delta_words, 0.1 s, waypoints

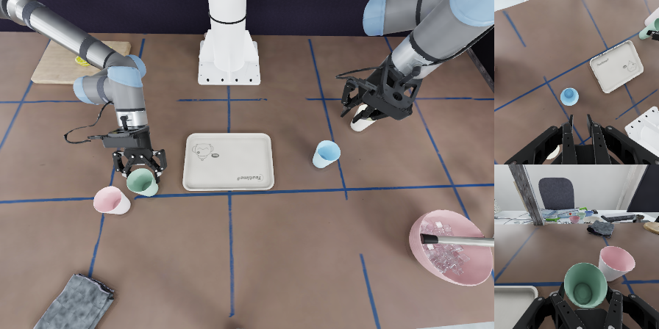R -287 645 220, 4 68 -73, -100 0 -5, 79. L 295 453 350, -12 99 7, -88 -14 45, 32. Camera 704, 4 91 41, 100 -5 0

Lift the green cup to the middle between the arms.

R down 2 near 2 tipaway 0 close 46 L right 0 tipaway 0 close 1
